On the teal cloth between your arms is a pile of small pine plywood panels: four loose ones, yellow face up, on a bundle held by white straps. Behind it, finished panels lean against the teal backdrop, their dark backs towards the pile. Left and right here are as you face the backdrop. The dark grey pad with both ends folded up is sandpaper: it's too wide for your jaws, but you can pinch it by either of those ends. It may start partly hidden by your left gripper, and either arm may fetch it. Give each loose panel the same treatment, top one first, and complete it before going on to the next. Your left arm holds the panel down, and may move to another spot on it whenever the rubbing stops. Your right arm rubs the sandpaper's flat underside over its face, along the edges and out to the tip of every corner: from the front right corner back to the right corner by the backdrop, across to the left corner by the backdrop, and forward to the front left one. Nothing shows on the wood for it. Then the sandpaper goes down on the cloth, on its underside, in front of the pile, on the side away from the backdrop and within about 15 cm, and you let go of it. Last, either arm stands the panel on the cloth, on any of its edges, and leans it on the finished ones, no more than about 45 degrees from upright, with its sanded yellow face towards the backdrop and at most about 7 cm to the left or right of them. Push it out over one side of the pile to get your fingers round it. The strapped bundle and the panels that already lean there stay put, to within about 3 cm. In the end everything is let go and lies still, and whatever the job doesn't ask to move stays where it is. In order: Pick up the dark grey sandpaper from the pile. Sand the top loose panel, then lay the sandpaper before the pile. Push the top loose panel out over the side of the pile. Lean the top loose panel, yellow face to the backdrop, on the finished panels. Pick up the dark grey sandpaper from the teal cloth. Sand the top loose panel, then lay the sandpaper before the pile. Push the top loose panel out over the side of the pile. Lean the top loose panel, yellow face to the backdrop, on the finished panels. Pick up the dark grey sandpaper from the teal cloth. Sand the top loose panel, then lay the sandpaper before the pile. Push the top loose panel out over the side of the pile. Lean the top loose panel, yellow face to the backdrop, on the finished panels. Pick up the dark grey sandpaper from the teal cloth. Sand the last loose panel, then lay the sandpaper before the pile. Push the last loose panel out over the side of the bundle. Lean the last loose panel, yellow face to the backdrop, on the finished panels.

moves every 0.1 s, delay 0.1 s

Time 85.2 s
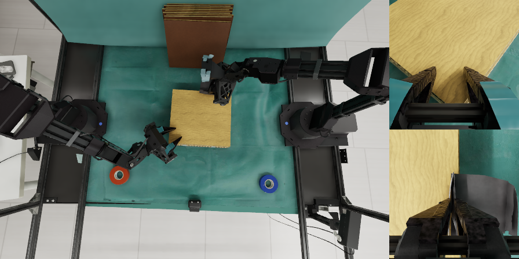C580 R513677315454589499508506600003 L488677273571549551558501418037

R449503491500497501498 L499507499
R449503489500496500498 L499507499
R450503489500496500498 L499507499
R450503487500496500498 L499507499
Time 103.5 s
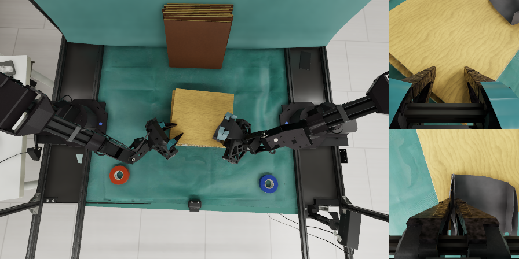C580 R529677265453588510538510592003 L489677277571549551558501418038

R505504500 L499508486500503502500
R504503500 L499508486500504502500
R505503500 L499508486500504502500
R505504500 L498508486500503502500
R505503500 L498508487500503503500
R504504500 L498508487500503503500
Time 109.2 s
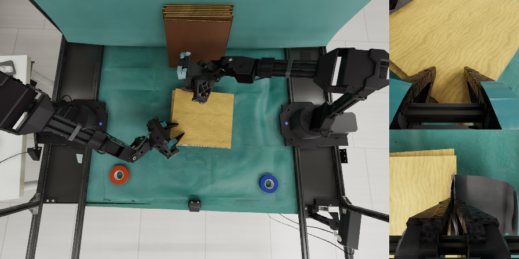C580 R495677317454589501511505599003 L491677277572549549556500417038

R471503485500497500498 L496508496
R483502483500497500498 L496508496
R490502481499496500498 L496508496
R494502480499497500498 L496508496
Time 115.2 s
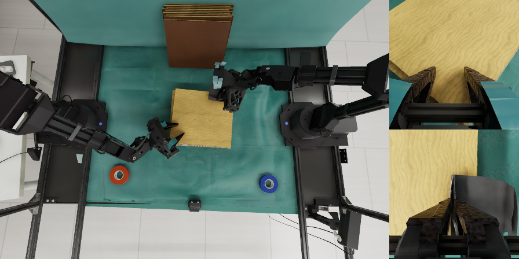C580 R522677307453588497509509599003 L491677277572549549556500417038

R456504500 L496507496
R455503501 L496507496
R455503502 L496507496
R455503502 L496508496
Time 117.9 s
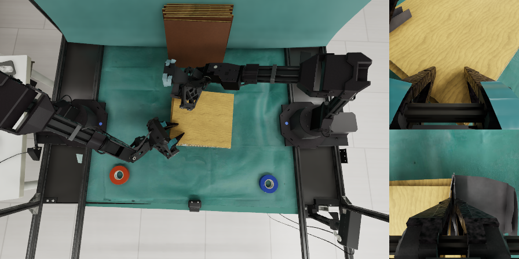C580 R488677309453589500510505599003 L491677277572549549556500417038

R498503465510498498498 L496508496
R497502453507497499498 L496507496
R497503445503496499498 L496507496
R498503450496496499498 L496508496
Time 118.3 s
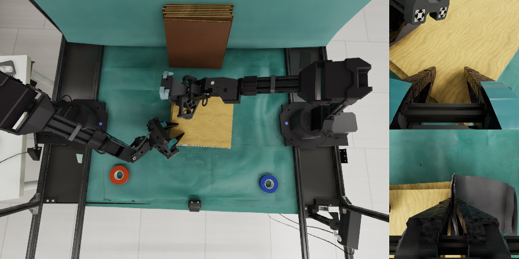C580 R486677299454588508511497599003 L491677277572549549556500417038

R500503460491497499498 L496508496
R501493475490499499498 L496508496
R501483482491499500498 L496507496
R500484487494499500498 L496508496
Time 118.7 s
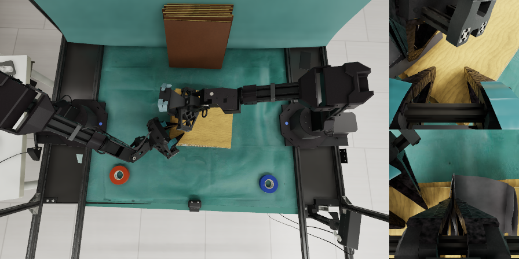C580 R486677290455589499510506599003 L491677277572549549556500417038

R499486492 L496508496
R497491496 L491504495501503502500
R497496498 L487499493501505501500
R497496498 L477490491501508499492
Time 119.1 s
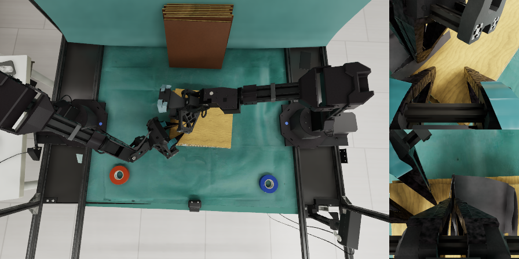C580 R486676288456590496509509599003 L489677278573549548555501416038

R499496499 L470481486501511496492
R500497500 L467473491504520489486
R500496501 L465469498507528483490
R500496501 L471476512508528483488
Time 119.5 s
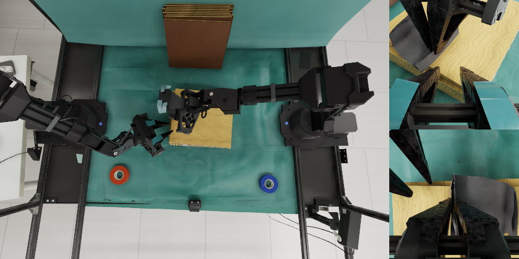C580 R486676287455589496509509599003 L478670278585540535539498408022

R500496501 L479484521507525485492
R500496501 L487493516506517491500
R500497501 L491495517504514494494
R500496501 L494495518501515494495
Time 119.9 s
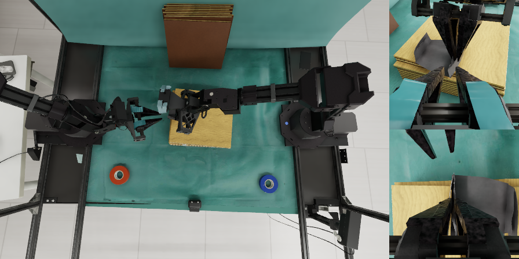C580 R486676287455589496509509599003 L472666286595526517518497402013

R500496501 L496497517501510496500
R500496500 L499500520501510499500
R500498501 L502499507501509500500
R500498501 L504499521500509501500
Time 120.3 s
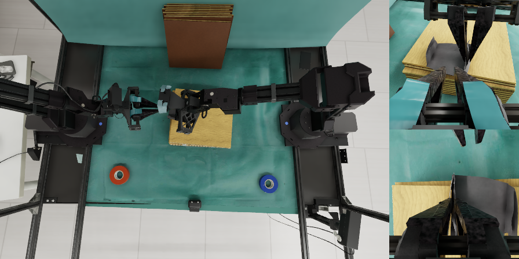C580 R486676287454589496509509599003 L470666297597524510511495401011

L510498522501513503500
L510498523502511503500
L511499528503513505500
L518502524506522510495
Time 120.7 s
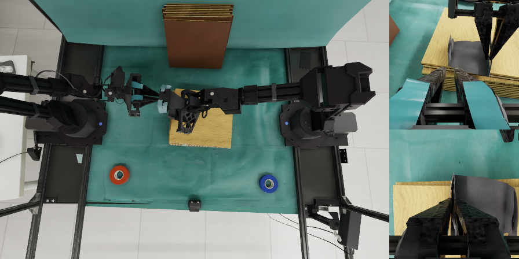C580 R486675287454589496509509599003 L472667305595530498500493400011

L516500520507517508495
L519502522510521511500
L530509509508523511496
L539514506507523510500
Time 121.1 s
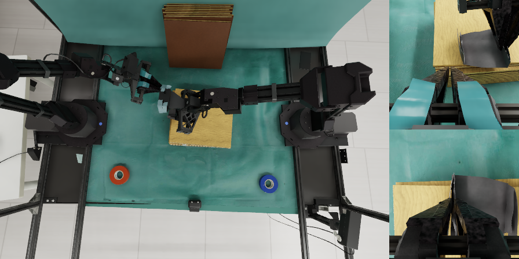C580 R486675287454589496509509599003 L477669315587544481479498402000

L541515495505519506500
L541513486503517503500
L533507484501512501500
L526503485500509499500
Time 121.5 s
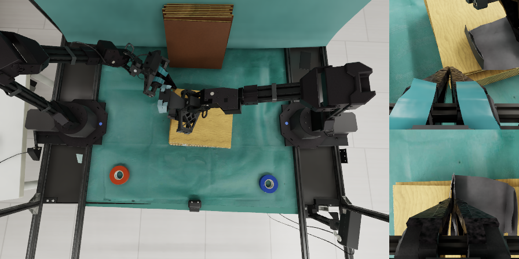C580 R486675287454589496509509599003 L487676316579553468463499407000

L518502489500506498500
L513504489500504497500
R500506500 L511506489500504497500
R500512500 L508510489500504499500
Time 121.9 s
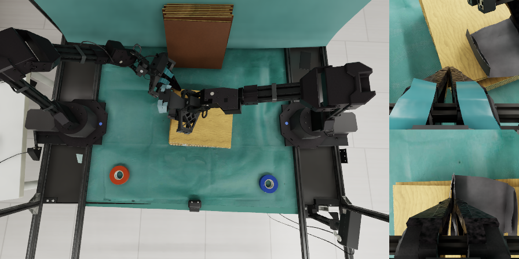C580 R486675287454589496509509599003 L490677316579551466461500408000

R500511500 L507509488500503500500
R500510500 L506508488500503500500
R501509500 L506508488500503501500
R501508500 L505508488500503501500
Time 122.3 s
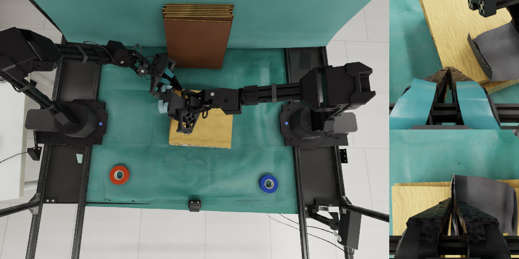C580 R485676287453588496509509599003 L491677316580550467461501408000

R501508500 L504508487500504501500
R501509500 L505507488500503501500
R501508500 L505508488500503501500
R501506500 L505507488500503501500
R500504500 L505508488500503501500
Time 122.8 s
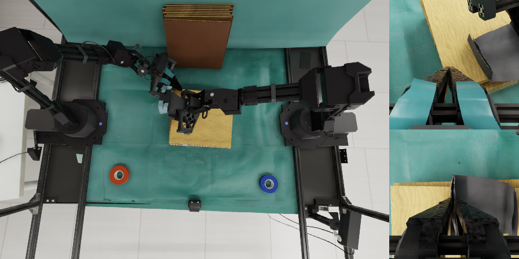C580 R485677287453588496509509599003 L491677316580550467461501408000

R500504500 L504508488500503501500
R501503500 L505508487500504501500
R501503500 L504508488500503502500
R501503500 L504508488500503502500
R501504500 L504507488500503501500
R501503500 L504508488500503501500
R501503500 L504508488500503502500
R501503500 L504508488500503501500
R501503500 L504507488500503501500
R501503500 L504508488500503502500
R499503489501499499498 L504508488500503502500
R498503478501498499498 L504508488500504501500
